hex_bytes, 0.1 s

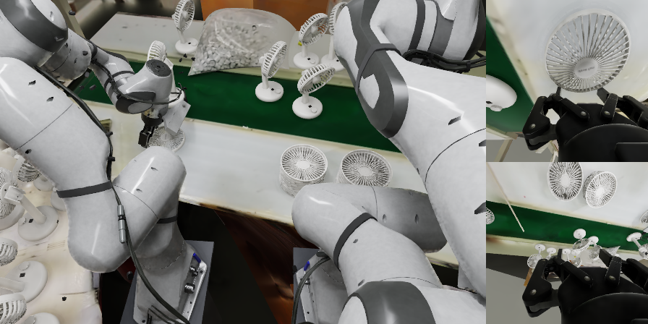R 273 450 603, 3 88 48, -100 -1 8, 89. L -377 842 769, -35 93 9, -25 0 -97, 89. Camera 843, -4 79 61, 100 5 0

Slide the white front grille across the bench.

80080080080080080000188182F7E081586B858004
